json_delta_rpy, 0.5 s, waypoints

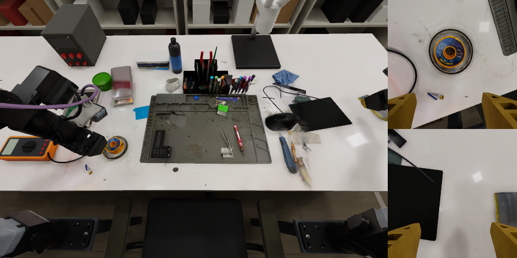R 416 -622 93, 50 15 -85, 34 -94 4, 69. L 239 303 117, 15 -6 -99, -42 -91 -1, 63. Camera 61 -3 542, 46 2 -89, 1 -100 -1

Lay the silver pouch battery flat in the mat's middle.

{"right": {"position": {"x": 22.5, "y": -104.9, "z": -21.0}, "rotation": {"roll": 3.7, "pitch": -0.5, "yaw": 3.0}, "grip": 0.75}, "left": {"position": {"x": -0.1, "y": 0.0, "z": -0.1}}}
